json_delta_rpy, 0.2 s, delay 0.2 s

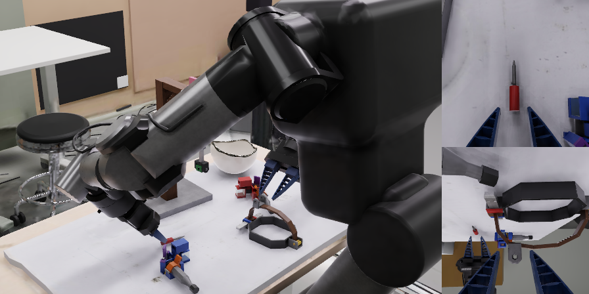R 276 -118 90, -5 81 -59, -100 -6 0, 35. L 387 138 29, -5 -62 -79, -100 7 0, 29. Camera -554 884 768, 65 -65 -40, -71 -70 0

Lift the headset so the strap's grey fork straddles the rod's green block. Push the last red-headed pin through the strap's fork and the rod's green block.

{"right": {"position": {"x": 0.4, "y": 3.2, "z": -2.4}}, "left": {"position": {"x": -0.4, "y": -1.7, "z": -1.8}}}
